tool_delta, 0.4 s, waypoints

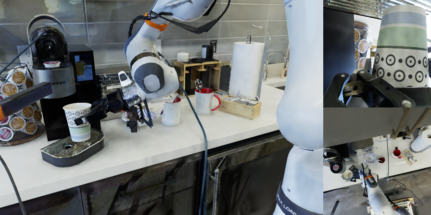R -271 318 724, -93 36 -10, 9 -3 -100, 80. Camera 451, 0 36 93, 100 0 0

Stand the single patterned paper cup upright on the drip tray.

R500498505499501495500
